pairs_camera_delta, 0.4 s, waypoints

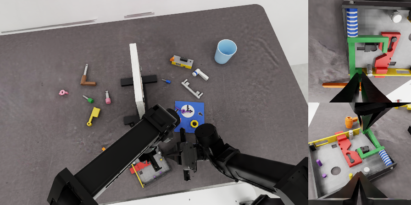R 38 188 699, -87 21 45, -4 -93 36, 0. L -56 173 676, -31 50 81, 51 80 -31, 4. Camera 747, -1 -35 -94

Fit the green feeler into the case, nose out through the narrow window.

R: position x=+9 y=+7 z=+15 rotation rx=-1.5 ry=+4.6 rz=+0.4 | L: position x=+4 y=-2 z=+2 rotation rx=+1.0 ry=+1.0 rz=-0.3 grip=-4
